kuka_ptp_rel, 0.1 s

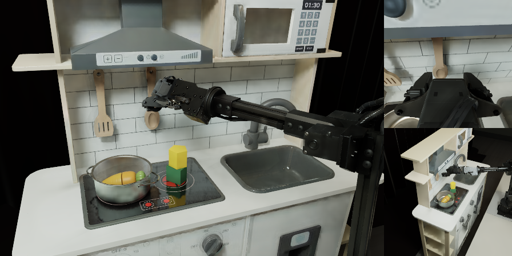R joints 25 6 -4 -51 41 59, 434 110 223, 89 -15 -44, -16 -99 1, 48. Camera -185 330 451, 83 -39 -39, -41 -91 3

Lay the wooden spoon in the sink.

PTP_REL {A1 -0.04, A2 0.14, A3 0.42, A4 -2.98, A5 -1.28, A6 2.48}
GRIP(46.4)
